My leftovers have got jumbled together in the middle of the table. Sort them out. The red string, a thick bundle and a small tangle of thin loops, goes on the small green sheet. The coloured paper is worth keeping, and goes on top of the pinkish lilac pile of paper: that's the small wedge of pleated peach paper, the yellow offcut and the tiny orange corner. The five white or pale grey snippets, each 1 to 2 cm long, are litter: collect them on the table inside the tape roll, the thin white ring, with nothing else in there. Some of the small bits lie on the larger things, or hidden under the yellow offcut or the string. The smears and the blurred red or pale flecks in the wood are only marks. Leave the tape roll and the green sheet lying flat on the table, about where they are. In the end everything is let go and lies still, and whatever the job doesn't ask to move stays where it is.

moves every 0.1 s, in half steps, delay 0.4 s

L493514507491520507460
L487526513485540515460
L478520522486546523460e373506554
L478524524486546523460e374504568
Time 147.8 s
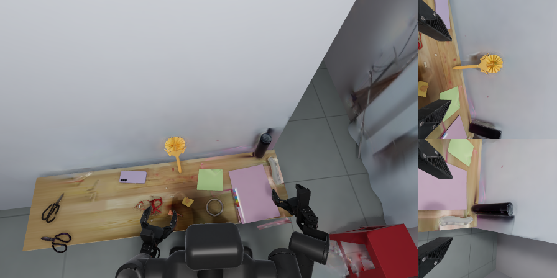C564 R586786329481557580598501522108e576775206 L447787306518527595598498481109e428733169

L480524522484550523460
L474528524484548523460
L476524526484546521474
L480526526484546521488
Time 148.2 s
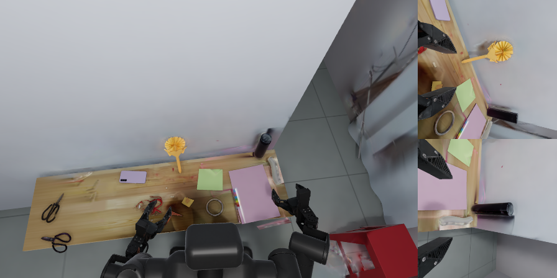C564 R586786329481557580598501522108e576775206 L446793308540540583589503455066e410734177

L484524527484548521500
L486524527484548521500
L490522527484548521500
L496524526482546521500
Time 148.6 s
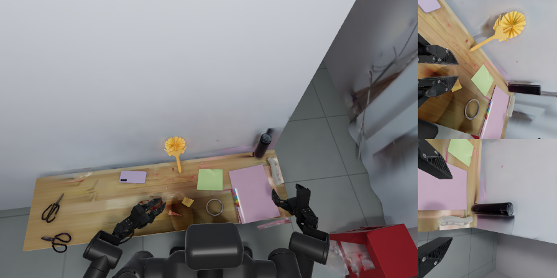C564 R586786329481557580598501522108e576775206 L443800311559557557567506426023e388734196

L498526526485536531500
L500526528489528539500
L510524527490522547500
L508524527492518553500
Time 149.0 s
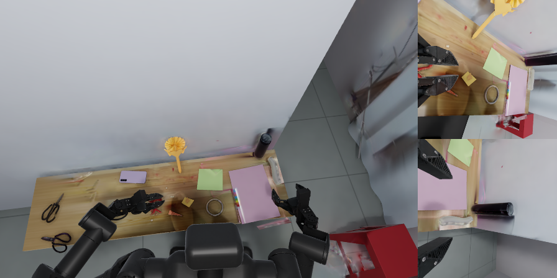C564 R586786329481557580598501522108e576775206 L441805315565572527535503407021e374728223

L516522521491518555500
L522522522492516553500
L528518526492516549500
L530516527494516546500
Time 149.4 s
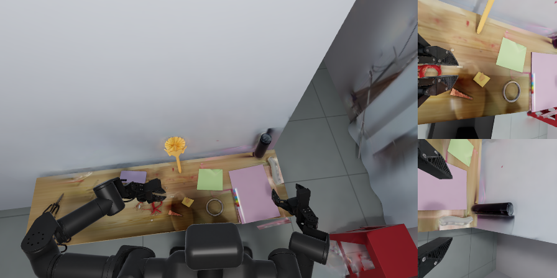C564 R586786329481557580598501522108e576775206 L442810322543590510518502402021e372708258

L521508518498510526500
L512504505500504506500
hold
hold
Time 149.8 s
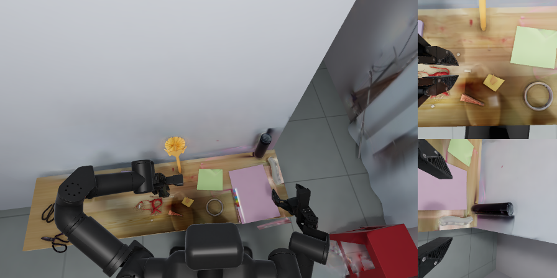C564 R586786329481557580598501522108e576775206 L445814327507600501508500400021e392692291

hold
hold
L500520498
L500538496
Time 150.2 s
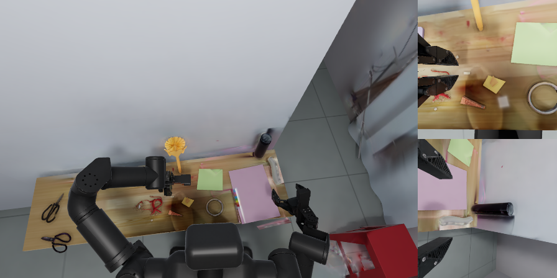C564 R586786329481557580598501522108e576775206 L447815328500600500504500400021e401692298

L499556488
L499568488
L497560486
L497548488
L499524494
L498508496
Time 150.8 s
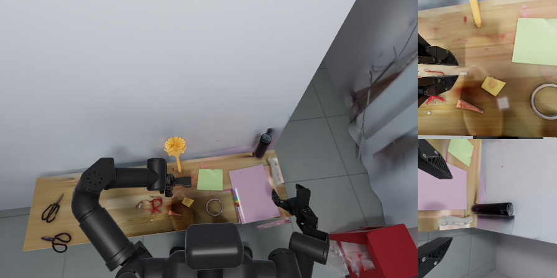C564 R586786329481557580598501522108e576775206 L447823328500600501505501400021e402697300

hold
hold
L500512500
L500524498
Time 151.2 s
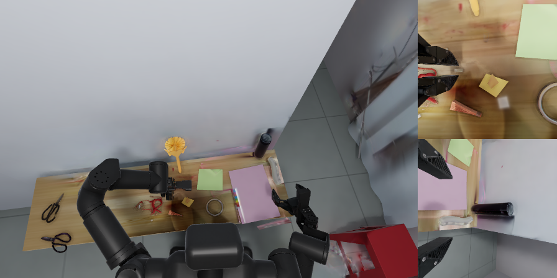C564 R586786329481557580598501522108e576775206 L447831326500600500505500400021e403702302

L500530496
L498532498
L498526498
L498520498
L500514498
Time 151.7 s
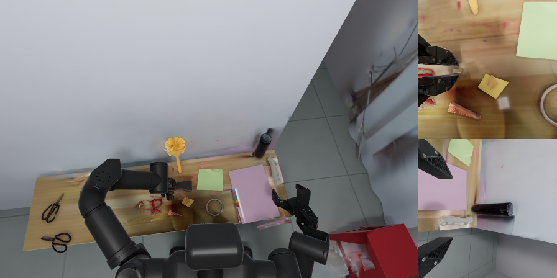C564 R586786329481557580598501522108e576775206 L447833326500600500505500400021e403704302

L500510498
L500508498
L500508498
L498506498
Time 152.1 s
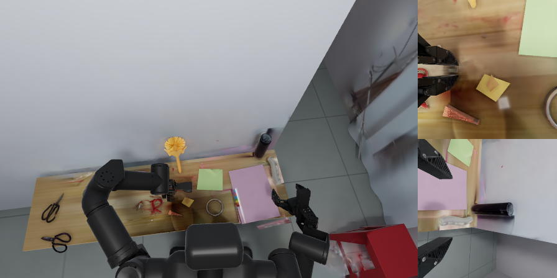C564 R586786329481557580598501522108e576775206 L447838326500600500505500400021e405707303

L498504498
L498504496
L498506498
L498506498
L498504496
L498504496
L498506498
L498506498
L498504496
L498504496
L498502498500500500479
L500500498500500500479
L498496496500500502487
L498496496498500502494
L502498498498500500494
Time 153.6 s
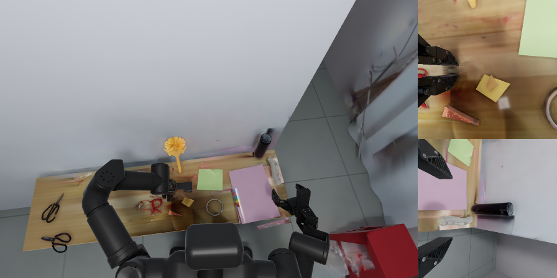C564 R586786329481557580598501522108e576775206 L447838326500600500505500400017e405707303

L502498502500500498494
L502486502
L500474500
L508458499
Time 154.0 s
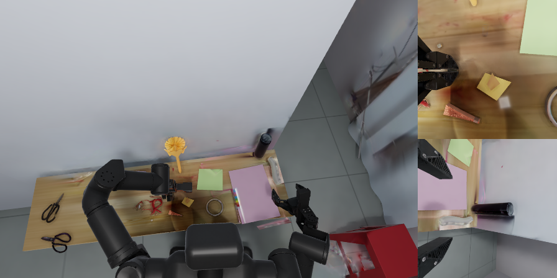C564 R586786329481557580598501522108e576775206 L447838325499600499505500400007e405707303

L516446497
L516464501
L508486503
hold
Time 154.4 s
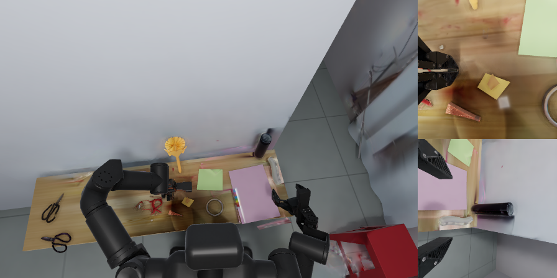C564 R586786329481557580598501522108e576775206 L447836325500600500505500400007e404706303

hold
hold
hold
hold
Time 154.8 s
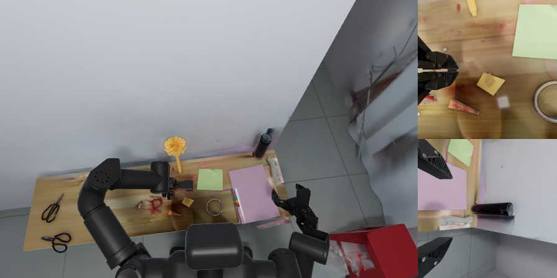C564 R586786329481557580598501522108e576775206 L449829325500600500505500400007e404702302

hold
L523494494500496500494
L545490490500494498494
L580488483500494496494
L596488476498492496494
L616492476499490492494
L622498476501488492494
L625502472500490494494
L625502470499490494494
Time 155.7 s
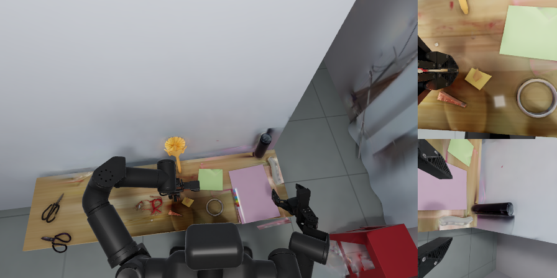C564 R586786329481557580598501522108e576775206 L460827322501600499510499401007e409704305

L623502470499488494494
L625504472499488494494
L604524477499488494494
L582542483500488494494
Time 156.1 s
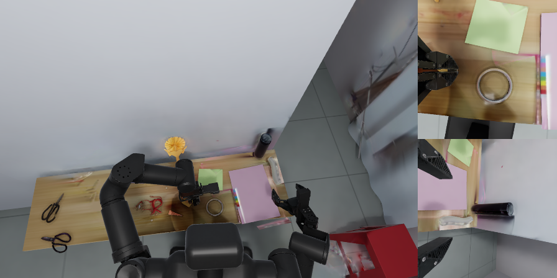C564 R586786329481557580598501522108e576775206 L485825316506600499519498402007e423709311

L539550489500492496494e523560494
L513548493498496498494e503556490
L500528496
L502510496
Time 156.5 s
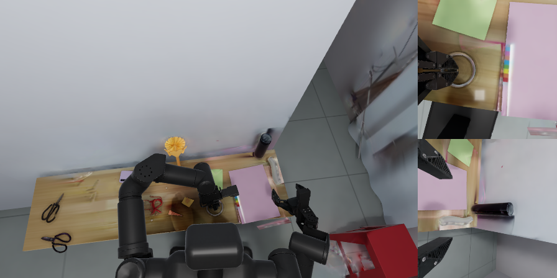C564 R586786329481557580598501522108e576775206 L508828311511599500528497404007e438716314

hold
hold
hold
L500502500500500500515
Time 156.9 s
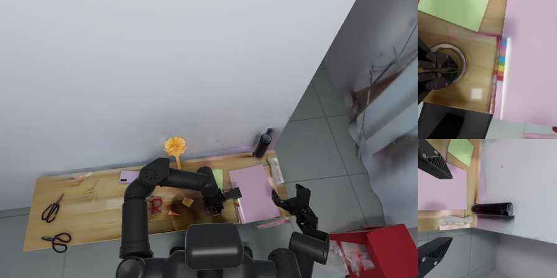C564 R586786329481557580598501522108e576775206 L511835310512599499530496405007e440724313

L500500500500500500515
L498478502500500500512
L494456503
L460454523502496502500e454480500
L425462534502492504500e432482494
L398482542501490506500
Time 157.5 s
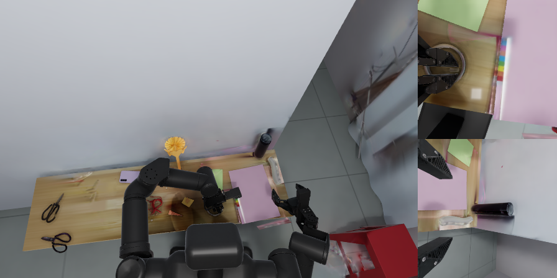C564 R586786329481557580598501522108e576775206 L511835310512599499530496405016e440724313

L392496545501490506500
L384504545500490506500
L380504542500492506500
L380502544501490506500
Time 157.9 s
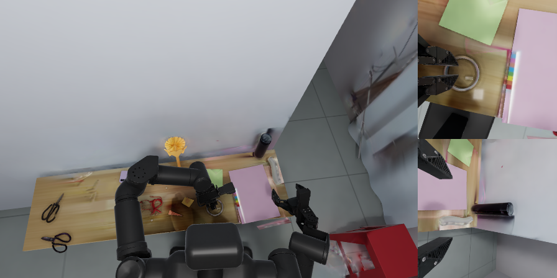C564 R586786329481557580598501522108e576775206 L500827314510600499534496406020e430720312

L382502542500490506500
L382502542500490506500
L382502546501490506500
L390504543500490506500
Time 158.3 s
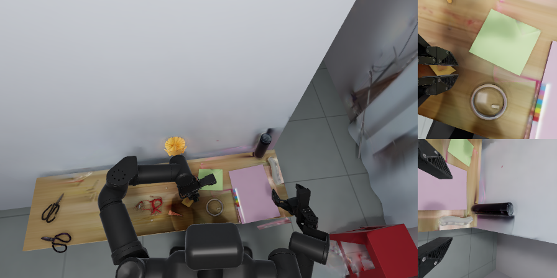C564 R586786329481557580598501522108e576775206 L480827322507600500539497408020e416717308

L399502538500492506500
L423500530502494504500
L442500523502494504500
L471500512
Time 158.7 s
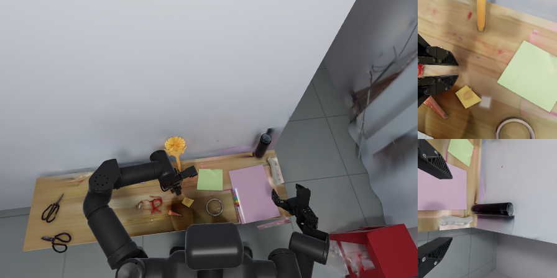C564 R586786329481557580598501522108e576775206 L453828332503600500546499411020e403713302

L490500505
hold
hold
L498510502
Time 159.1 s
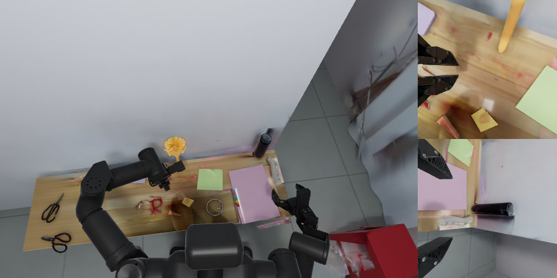C564 R586786329481557580598501522108e576775206 L439829338500600500549500413020e398712299

L496522502
L496532496
L499536494
L498532496
L498524498
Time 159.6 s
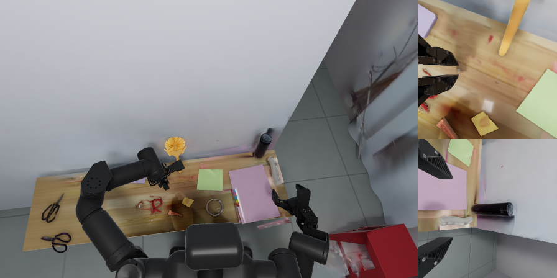C564 R586786329481557580598501522108e576775206 L439830339500600501550501413020e398712299

L498516498
L498512498
L498508498
L498504498
